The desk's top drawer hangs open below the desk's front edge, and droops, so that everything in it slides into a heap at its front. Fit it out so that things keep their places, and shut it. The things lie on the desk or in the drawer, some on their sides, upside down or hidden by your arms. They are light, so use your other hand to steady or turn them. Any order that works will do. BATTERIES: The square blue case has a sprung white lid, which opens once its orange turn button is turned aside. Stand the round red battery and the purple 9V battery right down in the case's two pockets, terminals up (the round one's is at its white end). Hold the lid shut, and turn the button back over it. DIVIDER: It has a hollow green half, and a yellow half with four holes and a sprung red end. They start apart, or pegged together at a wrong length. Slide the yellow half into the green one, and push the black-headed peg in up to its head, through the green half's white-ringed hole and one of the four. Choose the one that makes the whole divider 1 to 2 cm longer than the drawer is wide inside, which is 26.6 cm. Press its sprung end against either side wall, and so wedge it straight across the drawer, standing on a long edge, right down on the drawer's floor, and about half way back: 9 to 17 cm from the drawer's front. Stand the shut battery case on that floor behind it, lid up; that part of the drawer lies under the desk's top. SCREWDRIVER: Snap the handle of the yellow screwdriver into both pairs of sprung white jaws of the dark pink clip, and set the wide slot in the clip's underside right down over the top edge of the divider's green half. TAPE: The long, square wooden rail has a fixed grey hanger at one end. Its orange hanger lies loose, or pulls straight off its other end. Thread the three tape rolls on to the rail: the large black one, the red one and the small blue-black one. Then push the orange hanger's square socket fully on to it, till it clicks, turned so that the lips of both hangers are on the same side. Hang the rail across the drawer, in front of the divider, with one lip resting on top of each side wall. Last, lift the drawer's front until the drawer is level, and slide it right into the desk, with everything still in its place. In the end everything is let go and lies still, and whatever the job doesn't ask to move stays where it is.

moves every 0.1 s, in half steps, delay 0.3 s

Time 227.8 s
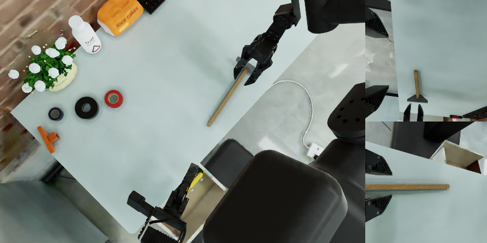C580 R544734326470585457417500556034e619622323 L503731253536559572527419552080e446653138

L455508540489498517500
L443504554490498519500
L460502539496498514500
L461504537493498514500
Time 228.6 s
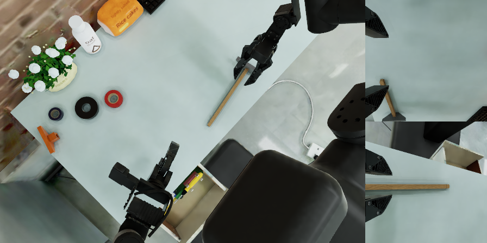C580 R544734326470585457417500556034e619622323 L485731268521573565543433561080e443659150

L452512540488498518500
L444508552490498519500e503526557
L460506536493498514500e506520538
L460506536493496514500
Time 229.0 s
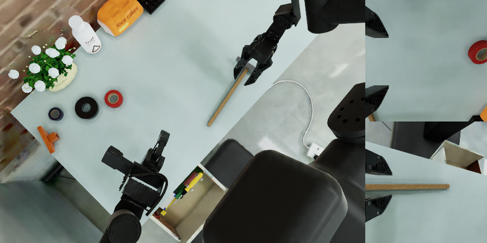C580 R544734326470585457417500556034e619622323 L476733277510579560549444566080e442663159

L453514539488496518500
L444510552488496521500
L461508534491498513500
L461508534491498513500
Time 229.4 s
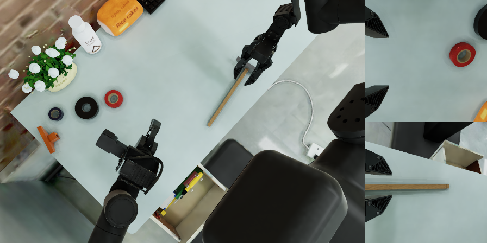C580 R544734326470585457417500556034e619622323 L467735285500584554554454571080e442667169

L450512539488498518500
L445510550488498521500
L461506534491498513500e510506547
L462508532491496513500e512506547
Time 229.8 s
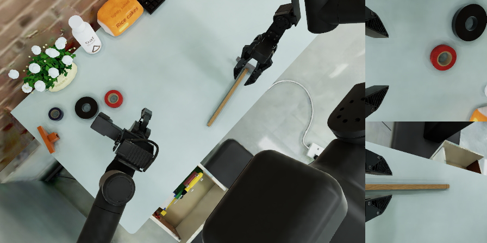C580 R544734326470585457417500556034e619622323 L458737293489587548557466575080e442668180

L450512539488496518500
L449512545487498520500
L458506535493498514500
L466506526492498512500
